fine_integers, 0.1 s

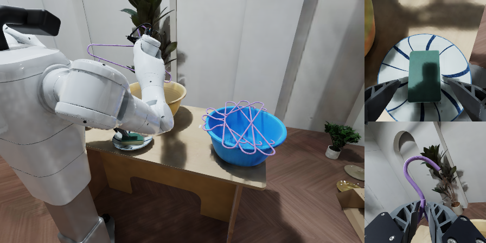R 637 98 451, 78 63 -4, 53 -69 -49, 13. L 390 61 79, 21 -39 -90, -88 -47 0, 79. Camera -286 -516 637, 79 33 -51, 38 -92 0
63658,9796,45115,-18260,-1548,-14644,1349,39016,6098,7909,24475,-14678,5692,7880

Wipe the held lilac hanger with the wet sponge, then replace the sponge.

62246,6752,46083,-17702,-2294,-15224,0,39507,5003,4696,24392,-14596,5707,7880
